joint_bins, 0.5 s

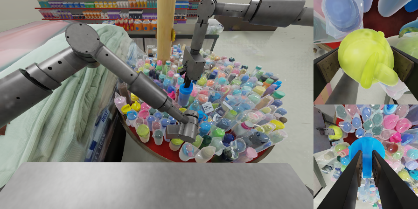R joints 6 54 18 -84 104 91 -29, 534 -158 398, 0 -1 -100, 100 6 0, 13. L joints -31 111 17 -77 -111 51 -111, 346 -122 144, 14 1 -99, 4 -100 0, 73. Torso joints 255. Base. Head 0 49. Camera 83 -1 751, 66 0 -75, 0 -100 0

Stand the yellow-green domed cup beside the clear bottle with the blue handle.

128 128 128 128 128 128 128 23 128 128 127 130 127 130 134 213 128 128 128 128 128 128
